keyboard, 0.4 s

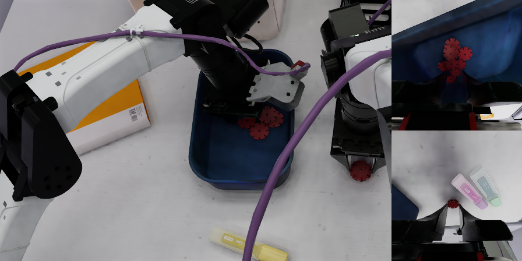R 67 669 282, 4 99 10, 97 -2 -25, 30. L -114 669 401, 25 96 -12, -38 -1 -93, 40. Camera 689, -24 85 47, 96 27 0

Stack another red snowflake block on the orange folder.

R> x11 L> x1
